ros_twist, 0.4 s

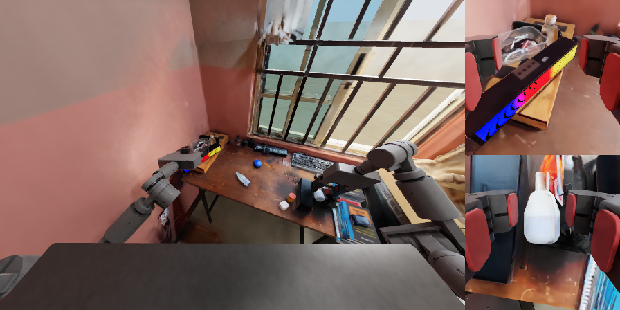R 575 -541 87, 26 1 -97, -27 -96 -9, 72. L 795 238 235, 90 -9 -43, -10 -100 1, 106. Base. Head 0 43. Camera 134 -1 796, 73 0 -68, 0 -100 0

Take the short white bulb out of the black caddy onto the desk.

right_twist: {linear: {x: 0.000, y: 0.000, z: 0.000}, angular: {x: 0.00, y: 0.00, z: 0.00}}
right_gripper: {position: 0.069}
left_twist: {linear: {x: 0.000, y: 0.000, z: 0.000}, angular: {x: 0.00, y: 0.00, z: 0.00}}
left_gripper: {position: 0.106}
cmd_vel: {linear: {x: 0.000, y: 0.000}, angular: {z: 0.000}}
head: {pan: 0.00, tilt: 0.00}
